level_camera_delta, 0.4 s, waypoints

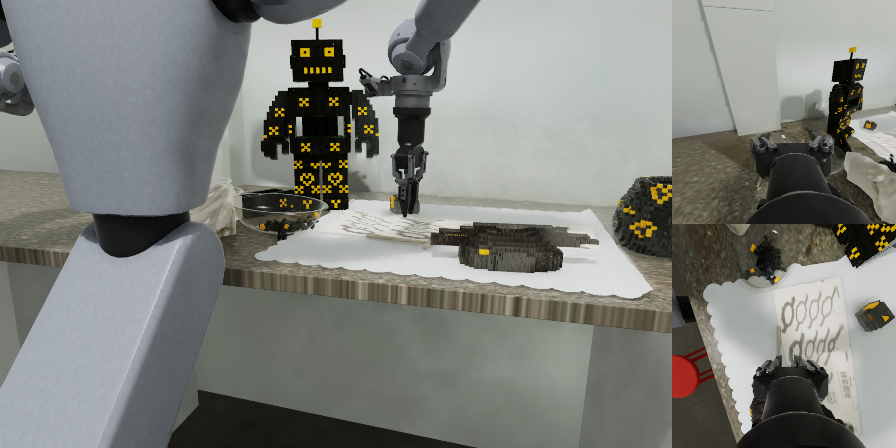R 136 209 965, -1 100 0, 49 1 87, 29. L -464 49 1199, 50 29 81, 85 1 -53, 90. Camera 270, 0 24 97, 100 0 0

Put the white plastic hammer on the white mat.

R499512480500500499499
